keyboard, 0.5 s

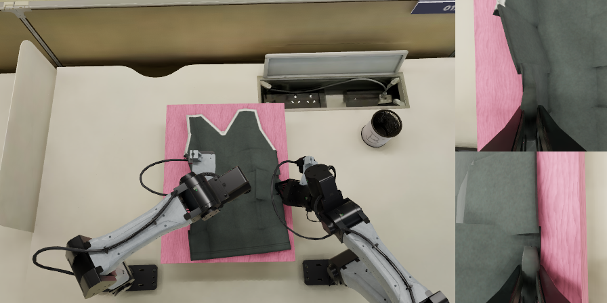R 148 1000 226, -54 73 42, 81 59 2, 12. L -73 910 202, -15 91 38, 99 14 4, 12. Camera 1126, 0 95 31, 100 0 0

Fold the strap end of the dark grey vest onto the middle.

R> a1 x12 L> d39 f29 w4 k1 j7 z38
